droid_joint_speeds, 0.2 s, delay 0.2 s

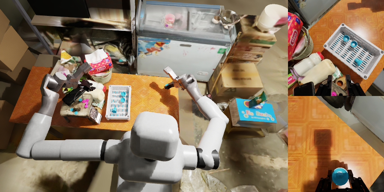R joints 61 30 -72 -62 45 48 22, 595 -121 74, 36 35 -87, 70 -72 0, 34. L joints -114 94 105 -103 -42 47 -63, 412 385 304, 40 -42 -82, -72 -69 0, 29. Camera -125 30 1257, 46 2 -89, 7 -100 1

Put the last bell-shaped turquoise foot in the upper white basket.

[0.14, -0.50, -0.26, -0.24, 0.66, 0.13, -0.69, 0.68, 0.00, 0.00, 0.00, 0.00, 0.00, 0.00, 0.00, 0.58]
